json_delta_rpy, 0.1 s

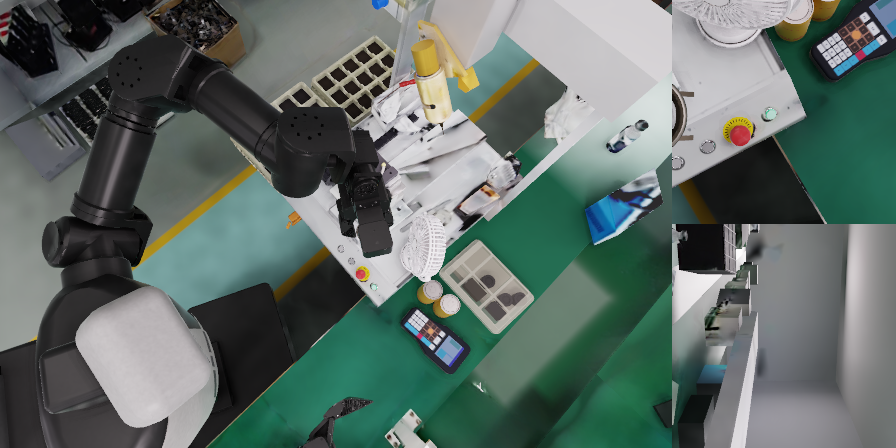R 388 -239 369, 98 11 14, 11 -99 0, 92. L 477 118 432, 6 -17 -98, -99 15 -9, 45. Camera 335 -94 1227, 10 30 -95, 94 -33 0

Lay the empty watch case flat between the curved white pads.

{"left": {"position": {"x": 1.1, "y": 1.1, "z": 0.3}, "rotation": {"roll": -0.2, "pitch": 0.0, "yaw": 0.3}, "grip": 0.35}}
